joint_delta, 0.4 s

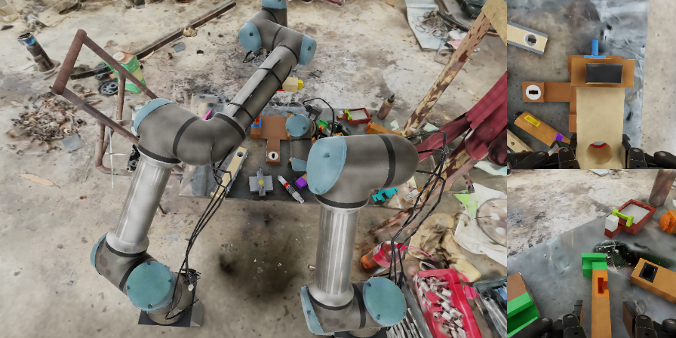R joints 98 -57 109 -175 -117 -145, 679 -196 71, 55 -39 -74, -58 -82 0, 46. L joints 59 -45 36 -85 -98 59, 746 -21 270, 0 -16 -99, 100 1 0, 45. Camera -135 47 1015, 54 1 -84, 6 -100 2

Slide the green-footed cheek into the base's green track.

R491559485452505491499 L500500500500500500460
